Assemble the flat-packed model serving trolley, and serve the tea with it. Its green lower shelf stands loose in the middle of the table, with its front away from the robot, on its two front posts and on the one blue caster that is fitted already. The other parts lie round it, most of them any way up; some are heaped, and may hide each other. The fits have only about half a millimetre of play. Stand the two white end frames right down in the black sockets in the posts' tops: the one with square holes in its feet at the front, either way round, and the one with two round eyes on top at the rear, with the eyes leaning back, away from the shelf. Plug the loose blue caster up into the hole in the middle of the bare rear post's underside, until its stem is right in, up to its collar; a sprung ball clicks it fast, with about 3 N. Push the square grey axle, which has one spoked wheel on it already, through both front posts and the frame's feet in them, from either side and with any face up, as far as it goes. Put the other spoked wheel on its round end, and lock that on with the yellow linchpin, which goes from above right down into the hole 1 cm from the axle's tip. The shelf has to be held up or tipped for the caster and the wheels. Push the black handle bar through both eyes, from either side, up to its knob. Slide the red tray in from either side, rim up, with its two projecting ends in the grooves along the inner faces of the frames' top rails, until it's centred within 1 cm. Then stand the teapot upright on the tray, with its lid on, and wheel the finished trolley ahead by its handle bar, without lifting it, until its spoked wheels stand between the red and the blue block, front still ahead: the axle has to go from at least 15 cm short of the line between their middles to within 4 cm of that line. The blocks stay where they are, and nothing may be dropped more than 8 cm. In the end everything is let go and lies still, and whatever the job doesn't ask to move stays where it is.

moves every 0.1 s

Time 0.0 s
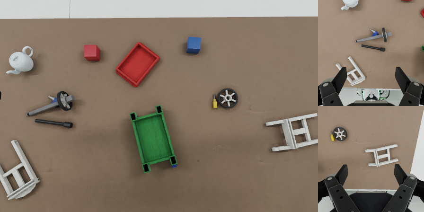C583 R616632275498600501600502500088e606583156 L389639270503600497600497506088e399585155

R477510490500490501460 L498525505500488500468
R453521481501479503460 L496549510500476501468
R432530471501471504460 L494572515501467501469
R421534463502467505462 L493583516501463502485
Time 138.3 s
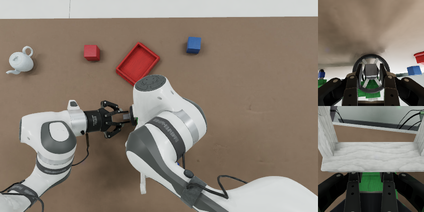C583 R502683220508577437401499486035e581600185 L470709263576563515488492599036e399590169

R495474525 L461477493500501506500
R494464535 L441472490499502512500
R492453544 L421478485498504525506
R490449550497501499500 L410485482497506535506
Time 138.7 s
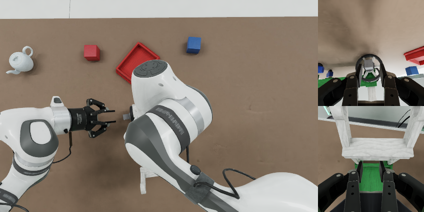C583 R503672229508579440401498485035e581602187 L455703263568572511494491599039e402587161

R500448541496514498511 L406490481496507542506
R509451530497526498511 L407493481496507544500
R523461512497537498510 L407495482497508543500
R523470499496531499500 L435496487498505530500
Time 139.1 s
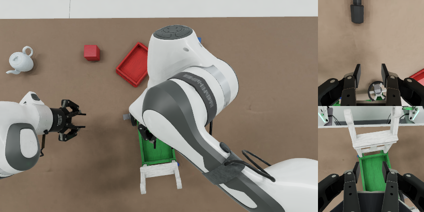C583 R505659239495579439400499507046e583604190 L428701259532595503507494600042e407584151

R533474487498537498500 L435497488498505529500
R538482476499543497500 L447513489498504524500
R544488470499550497500 L455528490498503521500
R552497467500554497500 L472527492498502513500
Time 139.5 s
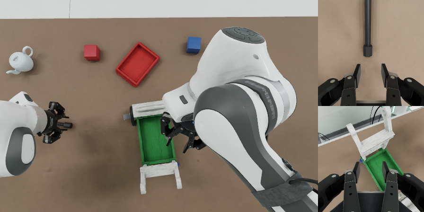C583 R512654238475578443408500539046e592592177 L414702257509600500512498599042e409584149

R556504466500556497500 L486521496499501507500
R555514466501557497500 L495513500
R552521466501558498500 L497508503
R538528467501556499500 L497506503
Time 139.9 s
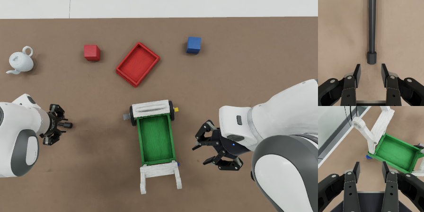C583 R530658232451581467447502585046e597582141 L411706255504600499514501599042e408584150

R525532468501554500500 L497506503
R490527473501539501500 L498506502
R462520479501525502500 L499505501
R447518485500513502500 L500503501
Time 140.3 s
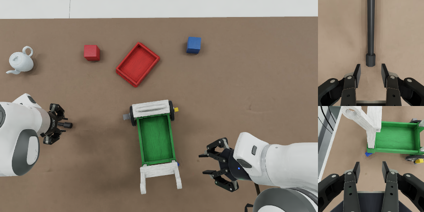C583 R531668225445583489480500598046e595584119 L410708255503600499513500599042e407584151

R443520491498507503500
R458513496497504504500
R472505500496503505500
R481497503496503506500
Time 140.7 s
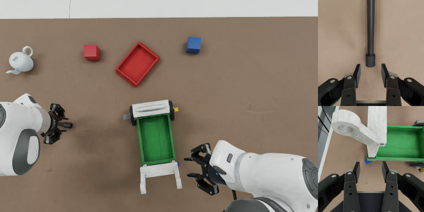C583 R523675222447584491483499598046e594584119 L410708255504600499513500599042e407584152

R484493503496503506500
R484491503497503506500
R484490502497503506500
R486491502497502505500
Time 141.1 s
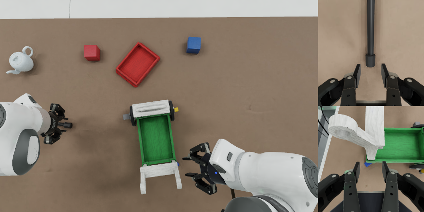C583 R521674222444583491485500599046e594584119 L410708255504600499513500599042e407584152

R490493502498501503500
R493495502
R496497502
R499499501
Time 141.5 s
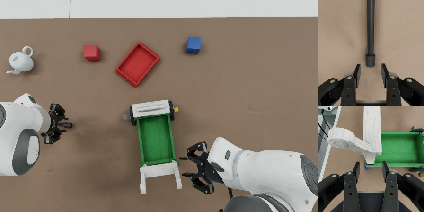C583 R519673223442581491485501599046e595583121 L410708255504600499513500599042e407584152

hold
hold
hold
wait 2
R494506497 L500509499
